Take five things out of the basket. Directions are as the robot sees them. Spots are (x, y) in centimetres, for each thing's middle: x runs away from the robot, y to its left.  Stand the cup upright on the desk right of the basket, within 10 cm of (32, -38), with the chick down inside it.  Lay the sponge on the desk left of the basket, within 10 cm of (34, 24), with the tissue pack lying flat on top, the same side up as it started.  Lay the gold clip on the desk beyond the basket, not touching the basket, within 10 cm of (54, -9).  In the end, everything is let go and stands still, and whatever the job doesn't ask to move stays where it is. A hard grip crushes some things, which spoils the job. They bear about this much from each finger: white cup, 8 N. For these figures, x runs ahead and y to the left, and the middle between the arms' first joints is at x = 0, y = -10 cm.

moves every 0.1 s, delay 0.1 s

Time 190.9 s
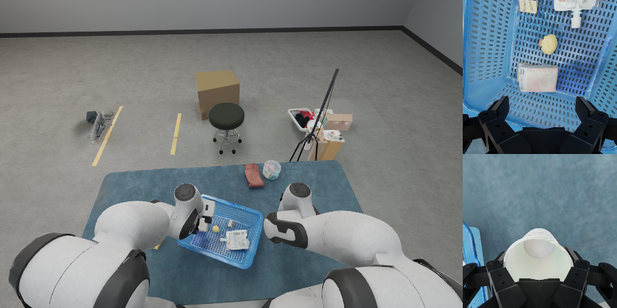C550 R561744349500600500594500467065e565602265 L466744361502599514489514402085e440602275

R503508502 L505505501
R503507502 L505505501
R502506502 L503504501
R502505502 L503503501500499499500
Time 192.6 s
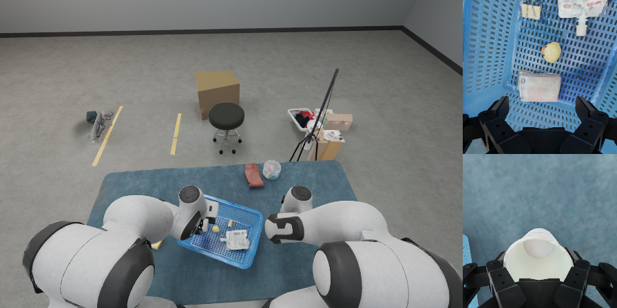C550 R563750350500600500594500467065e564602275 L469748362502599515490515402085e440604283

R500514500 L499527506
R500513500 L499523506
R500510501 L499516505
R500506501 L500510503
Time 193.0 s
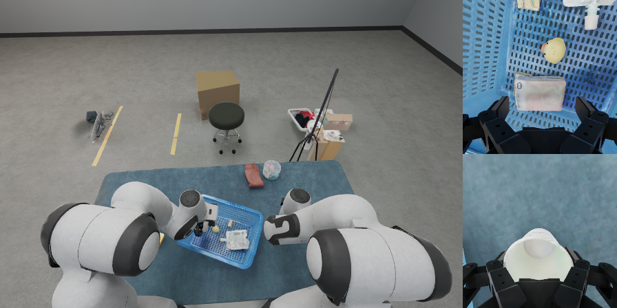C550 R563754349500600500594500467065e563602279 L468757363502599516489516402085e440607293

R500505501 L501509501
R500505501 L501508502
R500505500 L500508502
R500505501 L500508502
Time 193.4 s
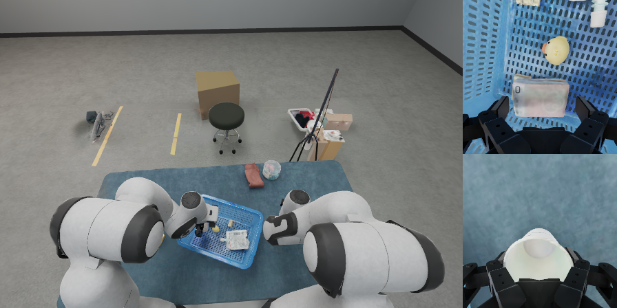C550 R563756349500600500594500467065e562603282 L469761364502599516489516402085e440609298

R500504501 L500506502
R501504501 L500506502
R500505500 L500506501
R500503501 L500505501
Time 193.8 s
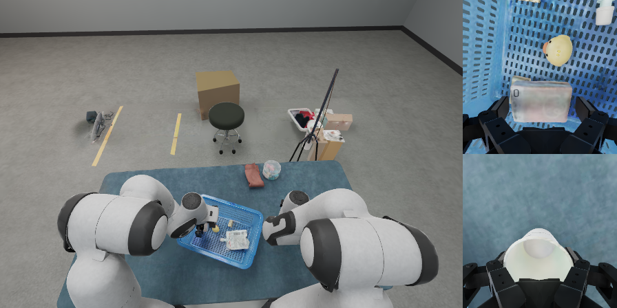C550 R563758349500600500594500467065e561603285 L469764365502599516489516402085e441611302

R500502501500500500520 L500502501500501500460
R501501501500500500520 L500499501500501500460
R501501500500500500517 L500499500500500500460
R500501500500500500508 L499499500500500501460
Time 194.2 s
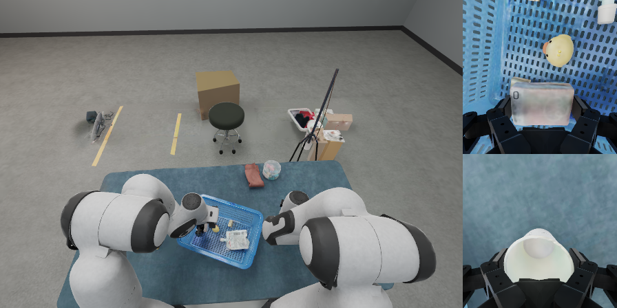C550 R563758350500600500594500467085e561603286 L469764365502599516489516402065e441611303

L499501499500500501460
L499500500500500501460
L500500500500499500460
hold
